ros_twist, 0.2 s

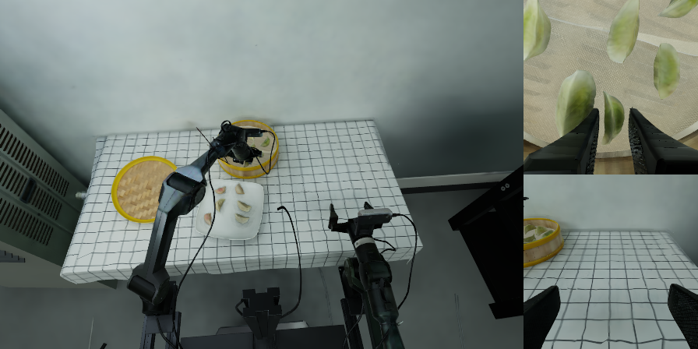R 179 -295 158, 96 -2 -27, -2 -100 1, 99. L 462 16 53, 21 -13 -97, -20 -97 9, 25. Camera -176 -9 916, 55 -3 -83, -8 -100 -2

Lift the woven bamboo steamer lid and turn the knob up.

right_twist: {linear: {x: 0.000, y: 0.000, z: 0.000}, angular: {x: 0.00, y: 0.00, z: 0.00}}
right_gripper: {position: 0.099}
left_twist: {linear: {x: 0.001, y: -0.001, z: -0.002}, angular: {x: 0.00, y: 0.00, z: 0.00}}
left_gripper: {position: 0.024}
